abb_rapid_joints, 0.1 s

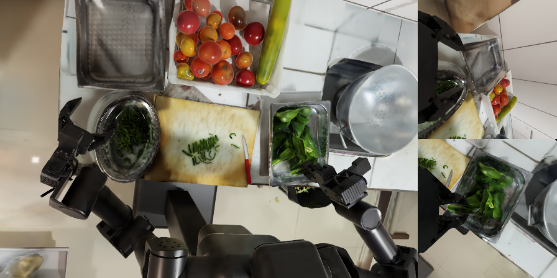R joints 53 -70 -41 -151 -156 -8 -89, 233 -318 263, 1 -2 -100, -79 -61 0, 25. L joints 4 8 48 -129 -30 47 -91, 370 443 272, 75 -32 -59, -38 -92 2, 103. Camera 385 339 1195, -8 -26 -96, 14 -96 25
T_ROB_R: MoveAbsJ [53.4,-70.2,-40.7,-151.4,-155.9,-8.1,-88.9], vmax, fine, tool0;
T_ROB_R: g_MoveTo 25.4;
T_ROB_L: MoveAbsJ [4.4,7.7,47.7,-128.9,-30.3,46.8,-91.4], vmax, fine, tool0;
T_ROB_L: g_MoveTo 103.0;

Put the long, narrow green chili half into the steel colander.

T_ROB_R: MoveAbsJ [56.1,-69.1,-46.4,-147.4,-157.3,-3.0,-88.8], vmax, fine, tool0;
T_ROB_R: g_MoveTo 19.6;
